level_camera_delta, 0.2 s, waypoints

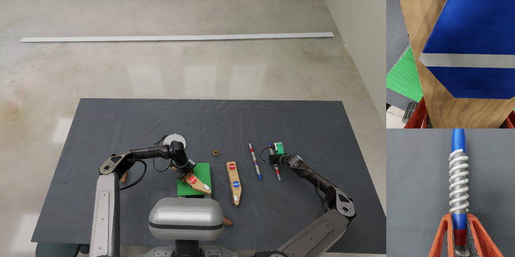R 440 1175 473, -4 87 50, 100 0 8, 12. L -40 1086 336, 18 97 -18, 69 1 72, 46. Camera 1212, -1 87 50, 100 2 0

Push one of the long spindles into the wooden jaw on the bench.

R487491496500501500488 L499498499500504500456
